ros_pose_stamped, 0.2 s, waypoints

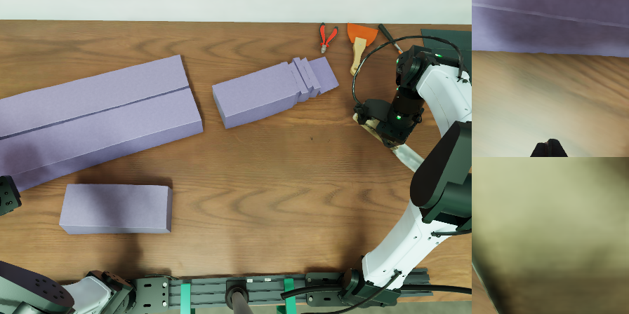R 346 -390 72, -22 -23 -95, 76 -64 -2, 32. L 210 482 108, 30 12 -94, 39 -92 1, 0. Camera 64 30 785, 32 -4 -95, -3 -100 4
right_pose: {position: {x: 0.3462, y: -0.3901, z: 0.0718}, orientation: {x: 0.895, y: 0.417, z: -0.149, w: 0.059}}
right_gripper: {position: 0.0316}
left_pose: {position: {x: 0.2103, y: 0.4820, z: 0.1083}, orientation: {x: -0.966, y: -0.199, z: -0.164, w: 0.030}}
left_gripper: {position: 0.0000}

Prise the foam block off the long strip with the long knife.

right_pose: {position: {x: 0.3339, y: -0.4155, z: 0.0462}, orientation: {x: 0.895, y: 0.388, z: -0.206, w: 0.076}}
right_gripper: {position: 0.0000}
left_pose: {position: {x: 0.2100, y: 0.4824, z: 0.1078}, orientation: {x: -0.966, y: -0.199, z: -0.160, w: 0.029}}
